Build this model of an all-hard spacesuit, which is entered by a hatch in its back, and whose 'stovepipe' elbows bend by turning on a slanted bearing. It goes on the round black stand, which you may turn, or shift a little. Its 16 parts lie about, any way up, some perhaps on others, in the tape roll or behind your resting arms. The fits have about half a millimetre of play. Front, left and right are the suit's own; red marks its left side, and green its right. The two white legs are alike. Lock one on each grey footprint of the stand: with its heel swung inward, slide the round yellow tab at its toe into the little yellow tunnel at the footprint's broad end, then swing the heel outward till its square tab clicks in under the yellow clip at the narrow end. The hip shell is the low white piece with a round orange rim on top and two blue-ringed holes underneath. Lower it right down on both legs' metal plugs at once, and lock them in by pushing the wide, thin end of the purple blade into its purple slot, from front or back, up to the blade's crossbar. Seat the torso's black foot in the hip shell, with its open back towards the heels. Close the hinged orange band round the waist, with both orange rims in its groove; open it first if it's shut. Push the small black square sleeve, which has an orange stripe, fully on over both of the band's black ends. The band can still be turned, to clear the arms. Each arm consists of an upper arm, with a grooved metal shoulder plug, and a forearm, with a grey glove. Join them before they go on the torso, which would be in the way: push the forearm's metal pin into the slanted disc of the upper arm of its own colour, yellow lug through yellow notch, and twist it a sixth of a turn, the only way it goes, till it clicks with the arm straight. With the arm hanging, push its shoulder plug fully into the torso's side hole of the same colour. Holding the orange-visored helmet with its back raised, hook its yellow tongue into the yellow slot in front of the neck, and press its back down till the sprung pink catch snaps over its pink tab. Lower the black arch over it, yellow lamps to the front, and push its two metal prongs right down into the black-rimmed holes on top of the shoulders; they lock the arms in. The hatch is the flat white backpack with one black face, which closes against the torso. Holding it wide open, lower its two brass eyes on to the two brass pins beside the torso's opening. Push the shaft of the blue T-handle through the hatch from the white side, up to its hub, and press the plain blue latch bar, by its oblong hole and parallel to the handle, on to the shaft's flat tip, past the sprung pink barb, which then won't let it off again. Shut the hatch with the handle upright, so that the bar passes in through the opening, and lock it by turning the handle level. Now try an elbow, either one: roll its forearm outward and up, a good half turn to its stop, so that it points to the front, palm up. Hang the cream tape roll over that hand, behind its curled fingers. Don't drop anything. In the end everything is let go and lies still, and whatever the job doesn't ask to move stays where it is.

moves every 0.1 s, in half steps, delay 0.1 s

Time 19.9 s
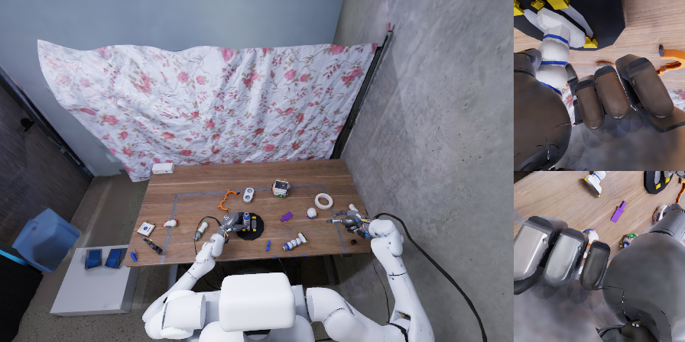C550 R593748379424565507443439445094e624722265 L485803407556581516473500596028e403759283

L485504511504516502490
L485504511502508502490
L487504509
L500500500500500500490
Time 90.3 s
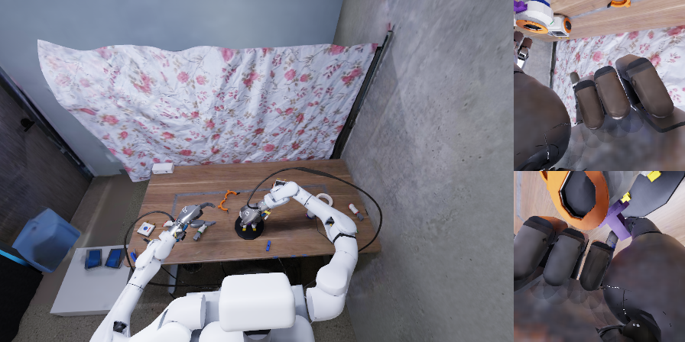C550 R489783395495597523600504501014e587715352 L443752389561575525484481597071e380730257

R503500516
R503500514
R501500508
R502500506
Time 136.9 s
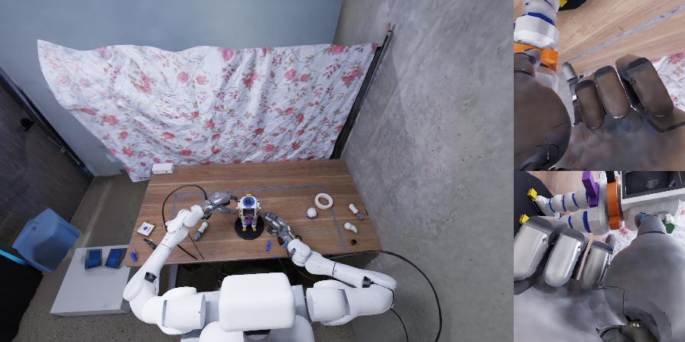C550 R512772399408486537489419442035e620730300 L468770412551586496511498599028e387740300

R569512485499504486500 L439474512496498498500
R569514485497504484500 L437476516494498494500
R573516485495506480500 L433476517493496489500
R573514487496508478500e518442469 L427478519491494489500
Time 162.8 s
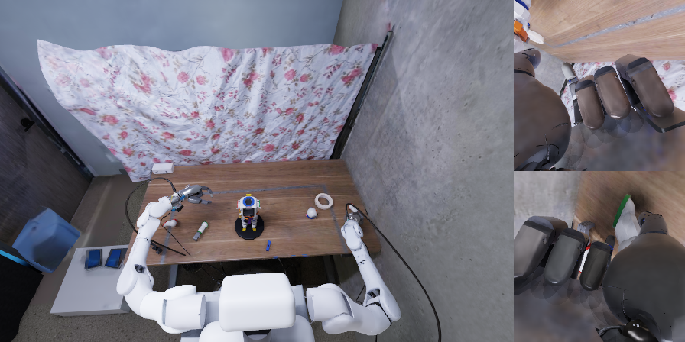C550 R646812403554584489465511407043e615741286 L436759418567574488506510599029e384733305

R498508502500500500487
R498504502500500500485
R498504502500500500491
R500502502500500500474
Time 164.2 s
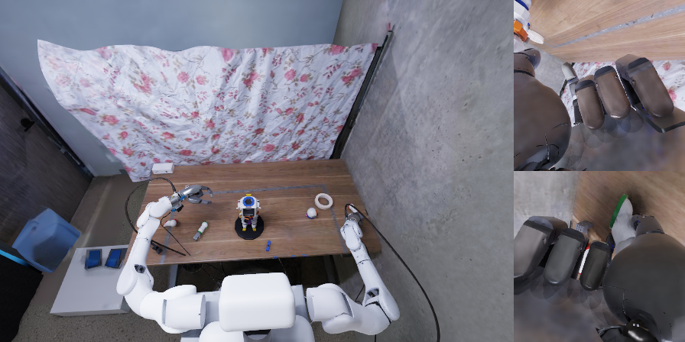C550 R646813403554583490465511407028e615741286 L436760419565575490502511599029e382731302

L489516487494474524500
L495522486492476524500
L497522488494476524500
L495522492494474524500
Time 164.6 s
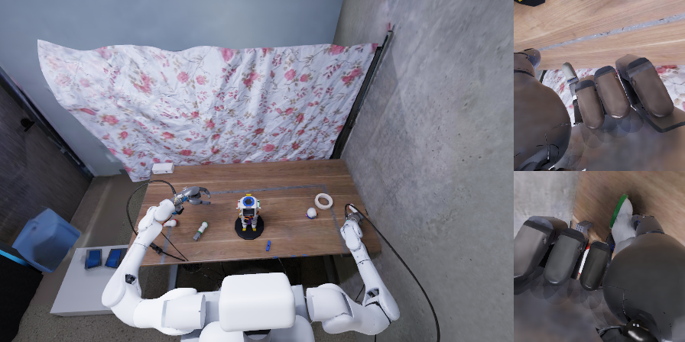C550 R646813403554583490465511407028e615741286 L432763419553585499480514597029e377726293

L495522492494476524500
L497522492494476524500
L497522490496476524500e504510498
L501524486496476524500e508518507
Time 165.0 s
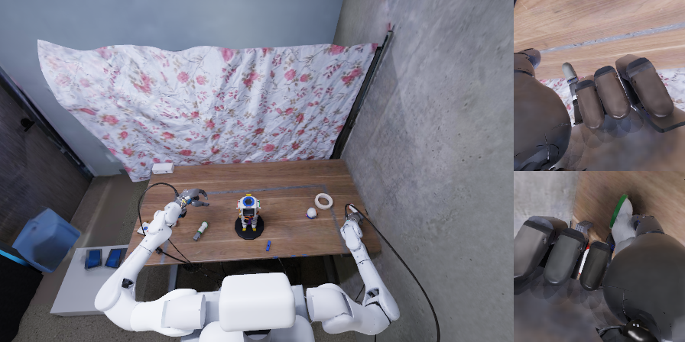C550 R646813403554583490465511407028e615741286 L429767419536593505459511590029e376724290

L505524478495476522508
L506520476494478524508
L506520472494478524507
L508522468495476522505
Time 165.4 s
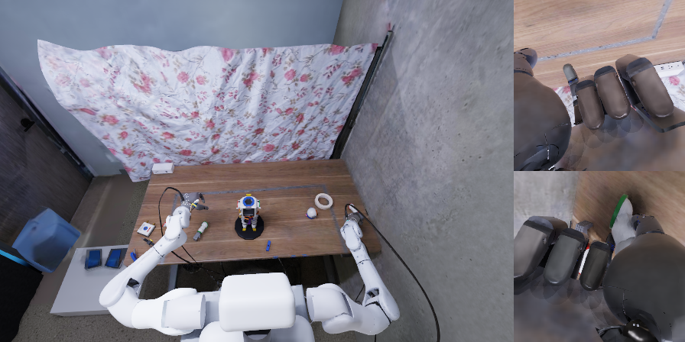C550 R646813403554583490465511407028e615741286 L426772415517598508440504580037e378726295

L510524467495476520506
L514526465495476518505
L512534467493474516500e557570546
L514550467489472513500
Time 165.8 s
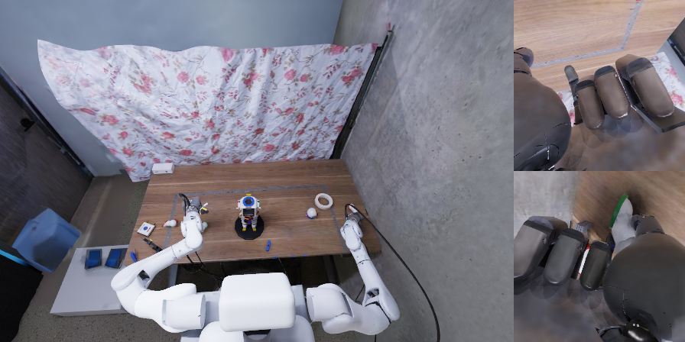C550 R646813403554583490465511407028e615741286 L425774410502600509427495568042e384733303

L490572465485466509500e587618492
L477594460483462507500e672696421
L469598458482464503500e673676409
L442618446478464495500e624608418
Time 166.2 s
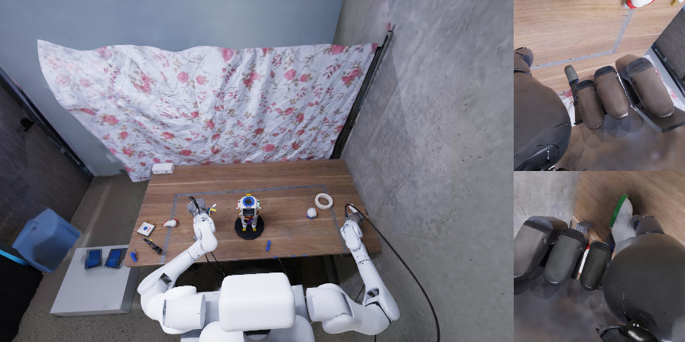C550 R646813403554583490465511407028e615741286 L425781408493600506418491556042e401752301

L451606459483476491500
L465566480492486495500
L479542489496490498500e536520478
L488536493498494500500e542522477
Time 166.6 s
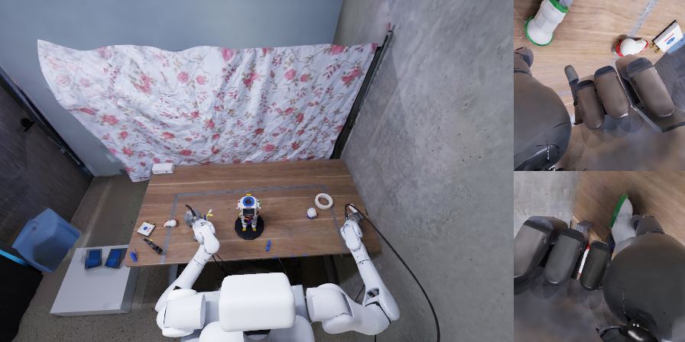C550 R646813403554583490465511407028e615741286 L418796403497600498411498546042e414763292

L495538492
L495536492496498498500
L494526496
L494520498e523510490
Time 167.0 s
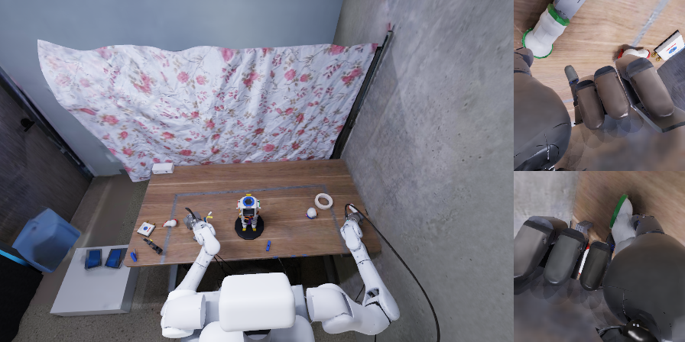C550 R646813403554583490465511407028e615741286 L417802403498600497411500545042e419765289

L496518496e527510488
L498520494498496500500
L496520496
L498518498
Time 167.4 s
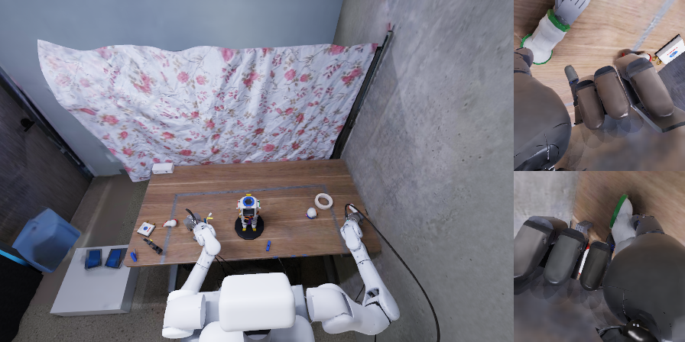C550 R646813403554583490465511407028e615741286 L417805402498600497410500544042e422767288

L498512498
L500508496
L500504496
L500502498
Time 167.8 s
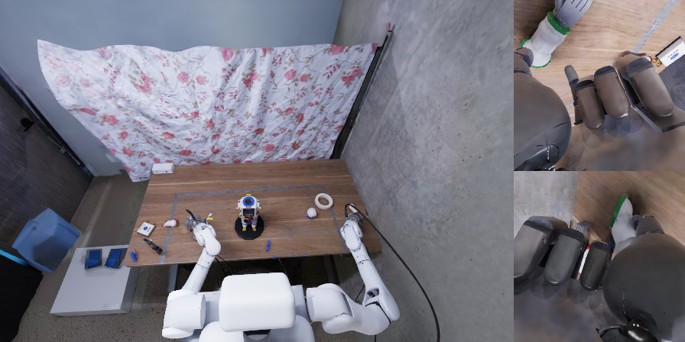C550 R646813403554583490465511407028e615741286 L416806402498600497410500544042e422767287

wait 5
L502520496
L502534496
L502534494
L500526496
L500522498
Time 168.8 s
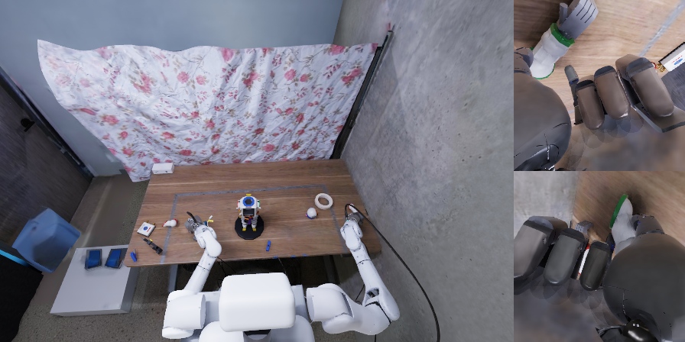C550 R646813403554583490465511407028e615741286 L417812402498600497410500544042e423767286

L500520498
L500514500
L500512500
L500512500
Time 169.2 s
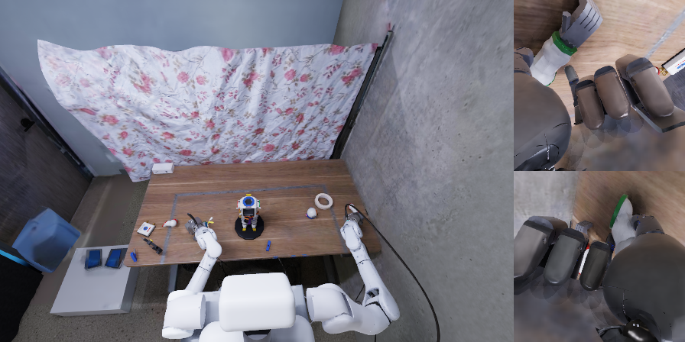C550 R646813403554583490465511407028e615741286 L416815402498600496410500544042e424768286

L502510502498500500486
L504506506498500500486
L503500508500500500485
L501498508502500500491
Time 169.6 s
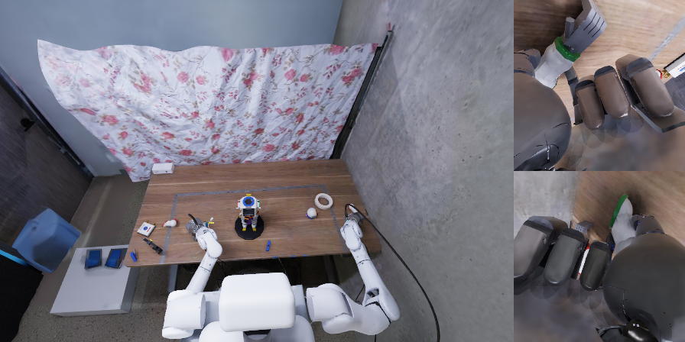C550 R646813403554583490465511407028e615741286 L417817402498600495410501543026e425768286

L500498506502500500477
L500498504500500500477
L500498502500500500477
L500498502
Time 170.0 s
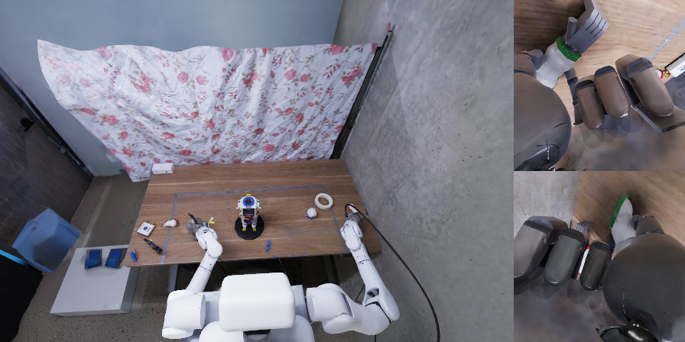C550 R646813403554583490465511407028e615741285 L417817402498600495410500543025e425768286

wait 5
R492472499502498498490 L506468502502504500490
R484444499504494496490 L512438505502508500490
R464424506513482491490 L524412508506520500490
R449418511519474487490 L534400508508530501490
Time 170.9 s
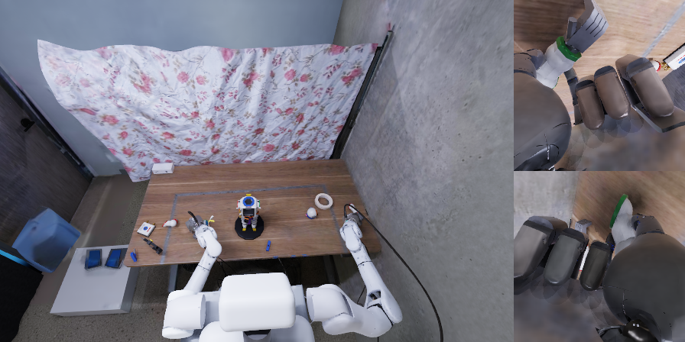C550 R642806402556582494470514406028e616739281 L420807403498600497413500550025e421766286

R442442502517474487490 L532410502508530501490
R446458498515478489490 L528424500508526503490
R450468501515480491490 L524436500506522502490
R446468502515478491490 L526438500506524502490
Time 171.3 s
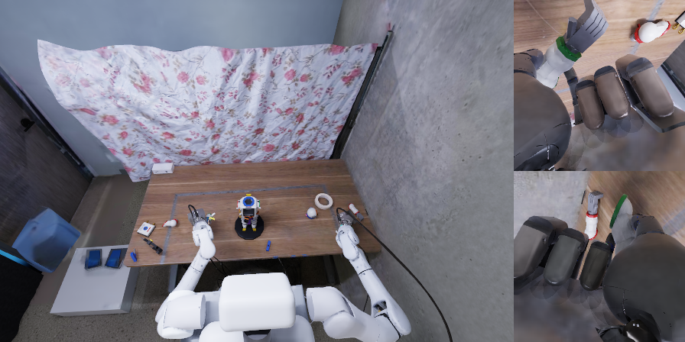C550 R630799401562578512488524404028e618736273 L427791404498600502425497566025e413764284

R442470500515478489490 L528434500506528504490
R448472500515480491490 L522442501506524504490
R442476500515480491490 L524442504508524505490
R438470500515476489490 L530438504508526505490
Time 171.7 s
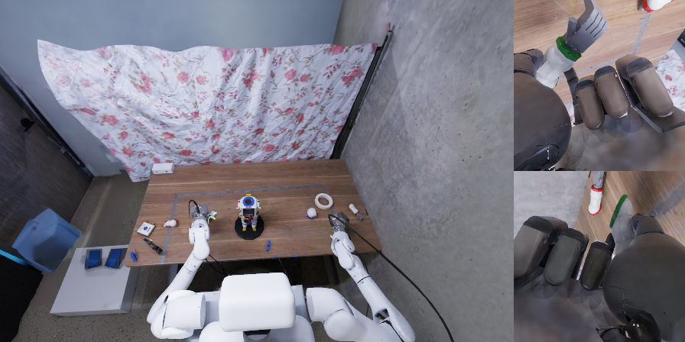C550 R620795400565571528504533406028e617735266 L434781404497600506439494579025e406760284

R442476500513480493490 L522446503508522505490
R444474500513480493490 L522446503508522505490
R436468502517478491490 L528442502508526507490
R442472500515480491490 L524446506508522507490
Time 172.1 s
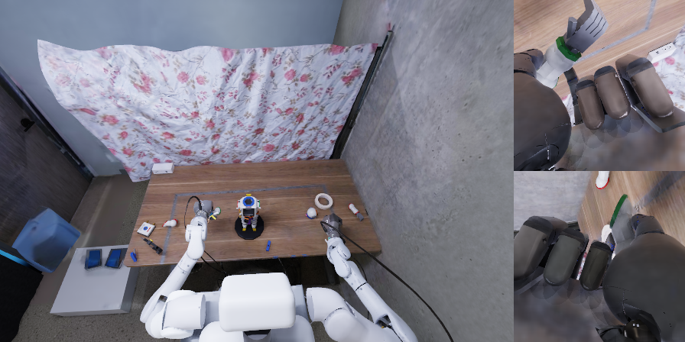C550 R607791400563564543520540411028e617734262 L441770404496599510455489589025e401757286

R440478498513480493490 L524446508508520507490
R434472502515478491490 L532446506508524507490
R438472502513480491490 L528450506508522507490e470472522
R436472500513478491490 L526452506507522509490e470470524
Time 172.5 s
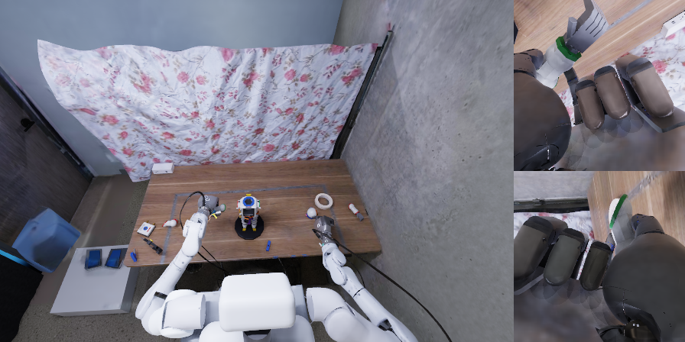C550 R596788398561557556534545417028e617733260 L448761404495599515470484594025e397753289

R430466501517476491490 L532450504507526511490
R438472502515478493490 L530452506507522509490
R438474500513478491490 L530452508507522509490
R432468501515476489490 L540454507507526509490
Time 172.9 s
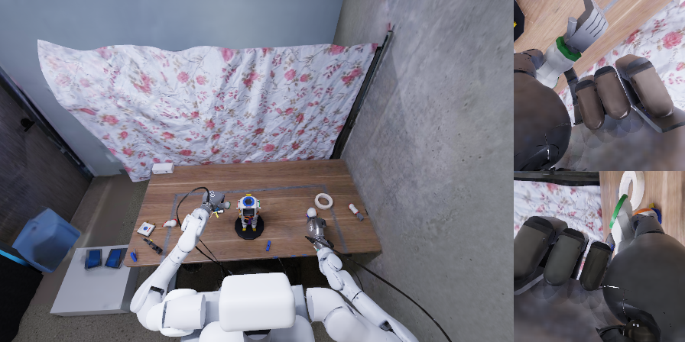C550 R582784397553546571551549429028e617732259 L457752405492598520491479597025e393748295

R438470502515480493490 L532460508507520509490
R438470502515480493490 L534464506507520509490
R430466501517476489490 L544464505505526510490e485466543
R440468504515478491490 L536468506505522510490e487466539
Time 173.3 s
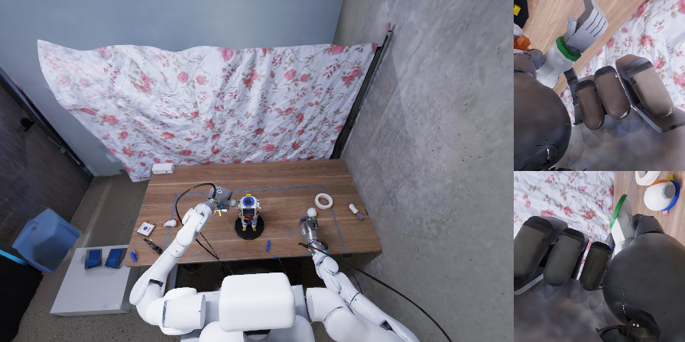C550 R571781396546538580563550440028e618732260 L465746405491597525507476597025e392744301

R440470504515478493490 L538468509505522510490
R434464504519476489490 L552470506505526512490
R446472502515480491490 L540474507505520510490
R446472502513478491490 L548476505505522510490
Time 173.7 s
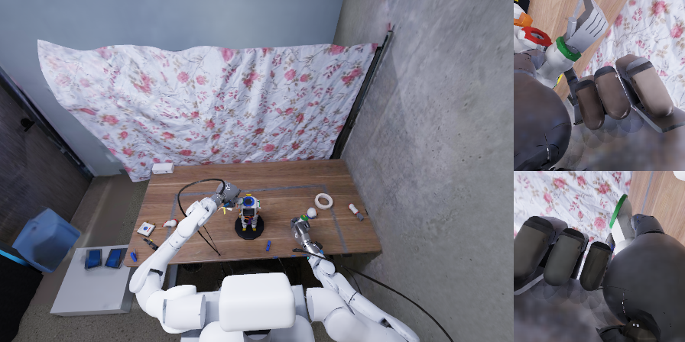C550 R559778395536529589573550454028e618732262 L473740406488595530524473593025e391739311

R436466504517474489490 L560476506505528512490
R452470505515480493490 L548480505503522510490
R452472505515480493490 L546482507503520510490
R440468504519474487490 L560486504503526514490e518464557
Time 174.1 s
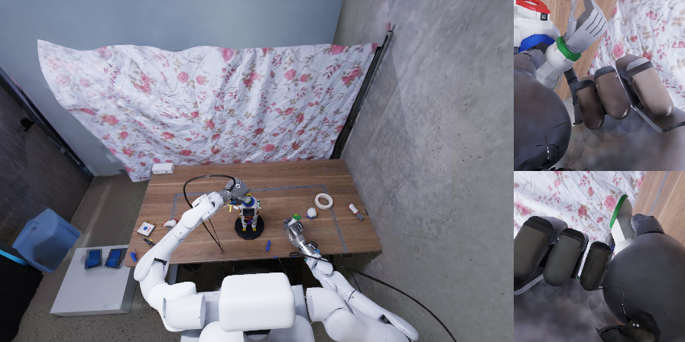C550 R549775394524520595582549469028e619732265 L483737407487593534542474587025e394735320

R452470505515480491490 L550488503503520510490e515468547
R452472505515482493490 L550490505503520512490
R436466502519476489490 L564496504503526516490
R448470502515480491490 L554496504503520512490
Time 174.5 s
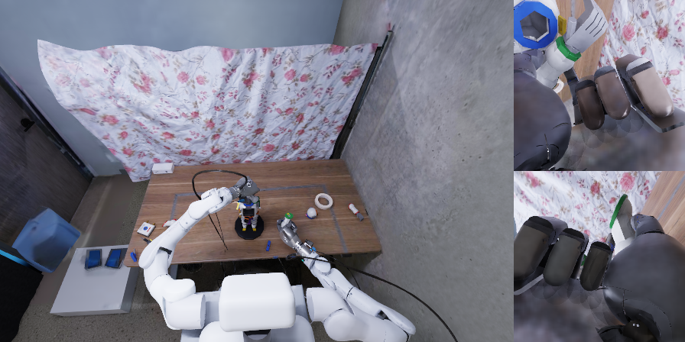C550 R537771393510510599588545487028e619733269 L495735407484591539558477578025e399729330

R478478506508490497490 L552500504501520512490
R492484505504496498490 L562506504501524516490
R496486504 L554504504501520514490
R496486504 L554508504501518514490
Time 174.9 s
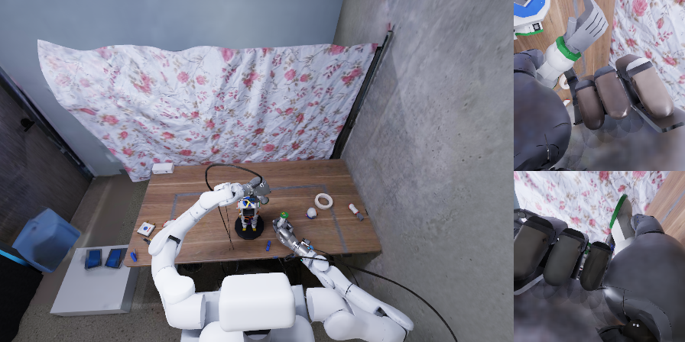C550 R535771394507508599590544490028e619734271 L506736407482589542571482568025e407724339

R498484504 L562514504501522516490
R498484504 L556514502501520514490e539460539
R498488504 L552518506501518516490e542460535
R496492502 L558526506501520518490
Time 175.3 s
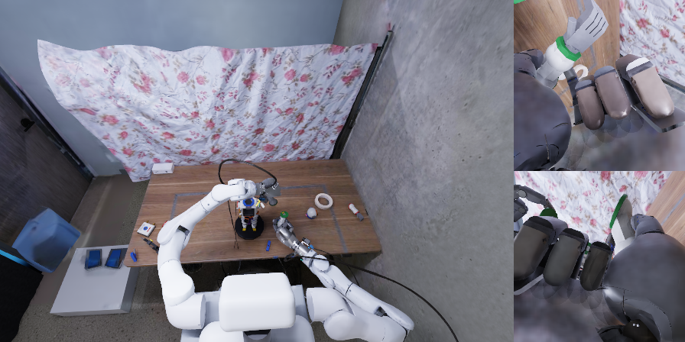C550 R535769394506507600590543491028e619733271 L517739408479587545581490557025e416718347

R498496502 L560526500499520516490
L546532501499514514490
L536534502501510510490
L532532498499508508490
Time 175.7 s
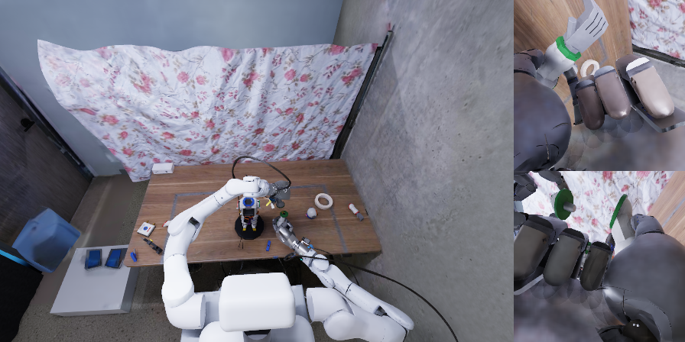C550 R534769394506506600590544492028e619734272 L528745408477584548588497547025e426713352

L526526498499506508490
L514514501
L506514498
L504518500500502500490
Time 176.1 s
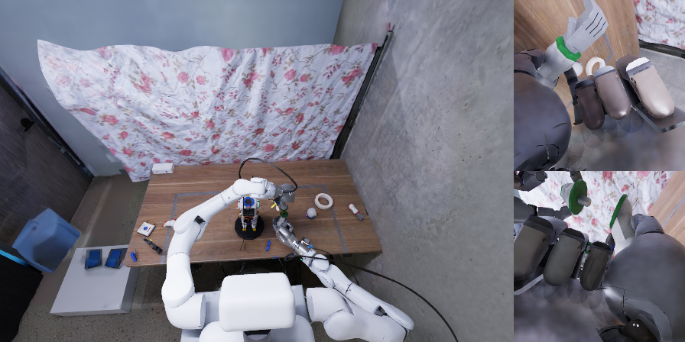C550 R534769394506506600590543492028e619734272 L531749408475584549589500545025e430713353

L506520496
L504520496
L504518496500502502490
L504518496
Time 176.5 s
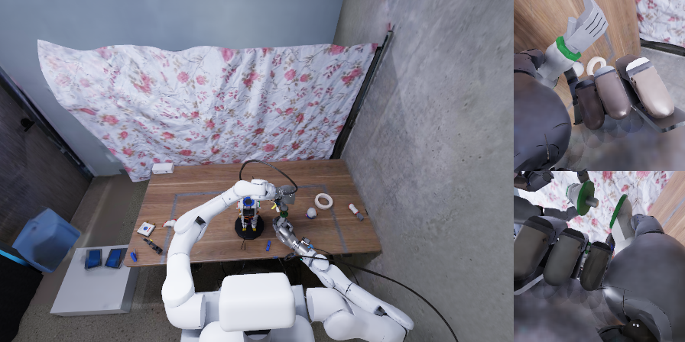C550 R534769394506506600590543492028e619734272 L532752407476583550590500544025e430714352

L504518496
L502514498
L502508498
hold
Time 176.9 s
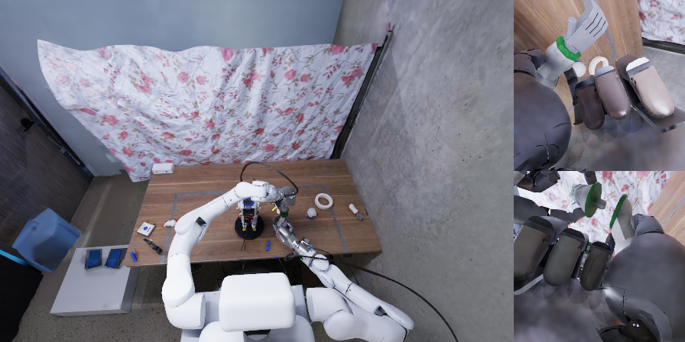C550 R534769394506506600590543492028e619734272 L533754407476583550590501543025e431715352

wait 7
L498504500498500502490
L498510500
L498512500
L500512498
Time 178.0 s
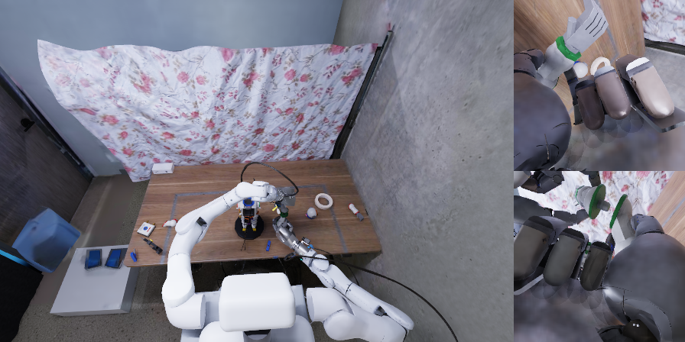C550 R534769394506506600590543492028e619734272 L533755407475584549590502544025e431715352

L500514496
L500512496
L498510496
L498508498
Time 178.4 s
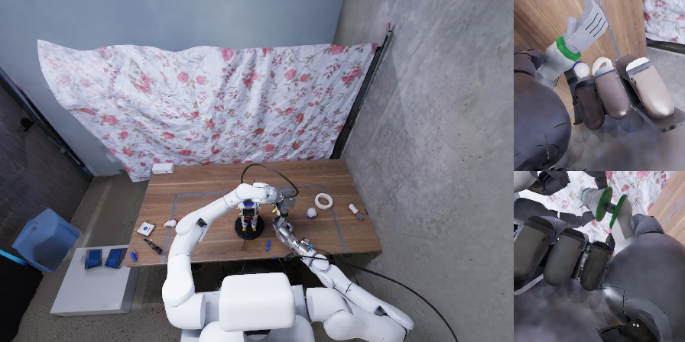C550 R534769394506506600590543492028e619734272 L533758407475584549590502543025e431716352

L500508498
L500506498
L500510498
L500514496
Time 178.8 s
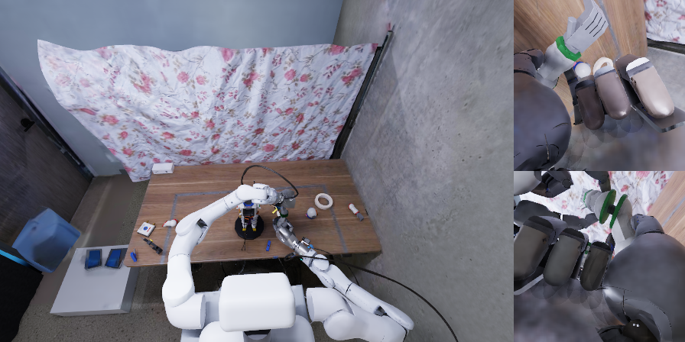C550 R535769394506506600590543492028e619734272 L533759406475584549590502543025e431717351

L500516496
L500514496
L500510498
L498504498
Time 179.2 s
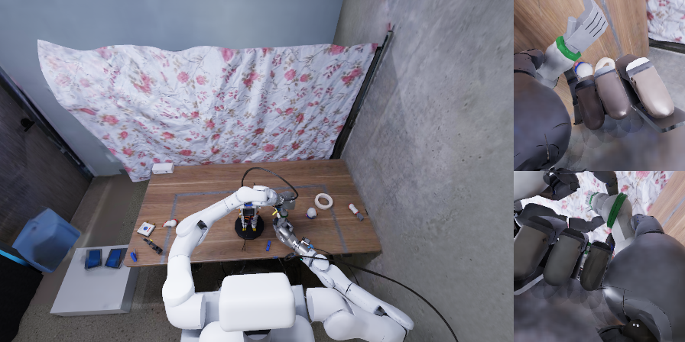C550 R535769394506506600590543492028e619734272 L533762406475584549590502543025e431718351

L500500500
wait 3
R500498498500494502490 L502500500502510500490
R502500498500490502490 L504498502502520498490
R502500498500488500490 L504498502502524496490
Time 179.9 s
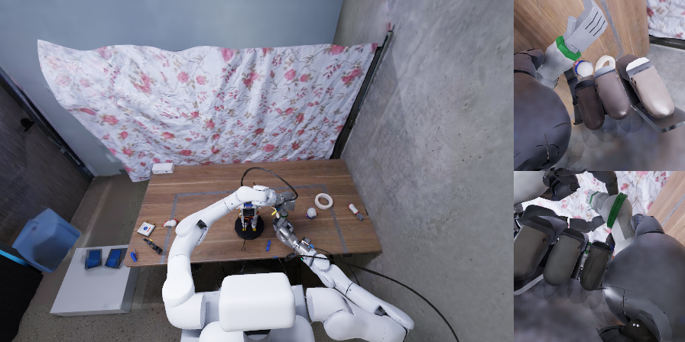C550 R535769394503507600589545494028e620733272 L534762406479583551593501537025e430717351

R502500498500488502490 L502500502500524496490
R502500498500488502490 L502500502500522496490
R502500500500488500490 L504500502502522496490
R502498502500488500490 L504498502502522494490
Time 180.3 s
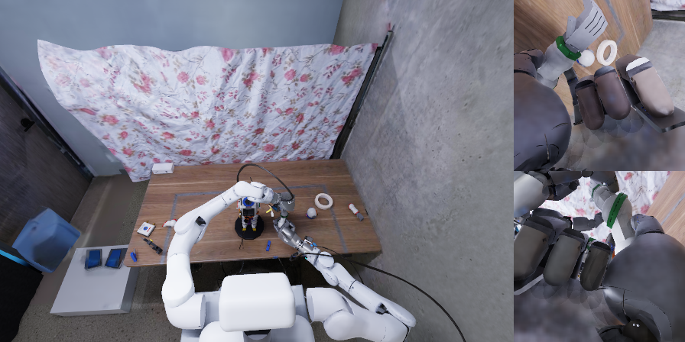C550 R535769394494508599589546502028e621731274 L535762406492583555598497518025e430713352

R502498500500486502490 L504498502500522494490
R502498500500486502490 L504498502500522494490
R504498502502488500490 L504496502500522496490
R504498502502488500490e498504504 L504496502500522496490
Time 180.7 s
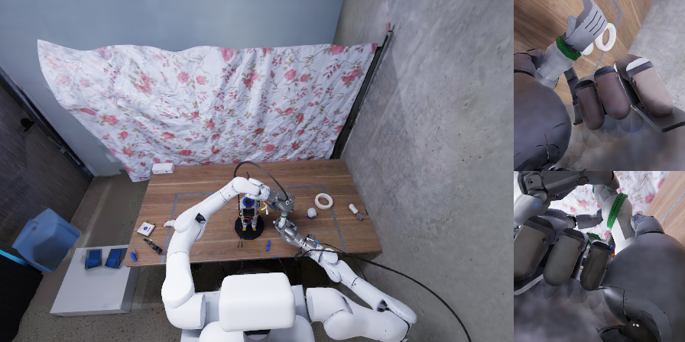C550 R535769394485508599587548509028e621730276 L535762406503583556600494504025e431710354

R504498502500488502490e496506502 L506496502502522496490
R504498502500490502490 L506498500502522496490
R504498502500490502490 L506498500502522494490
R504498502500488502490 L506498500500522494490e509460509
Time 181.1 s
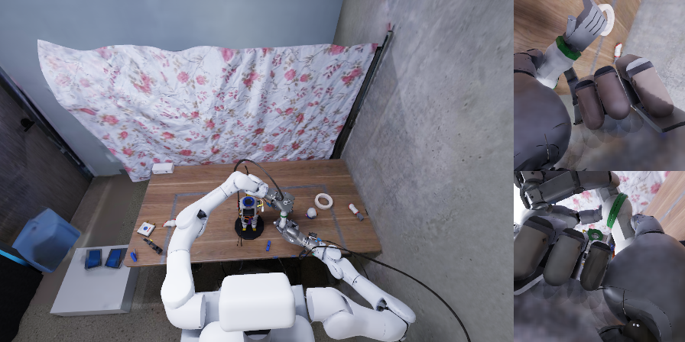C550 R536769394477508597585549516028e621731277 L536762406516582555599490486025e433705355

R504500502500488502490 L506498500500522496490e513456509
R502498502502492500490 L502498502502514500490
hold
hold
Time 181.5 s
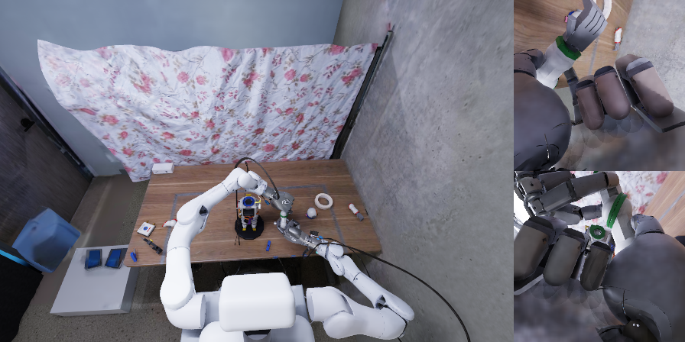C550 R536769394472508596584550521028e621731279 L537762406522581554597489477025e435700356

hold
hold
R502500502500500500514
R502500502500500500506
R504498500500500500519
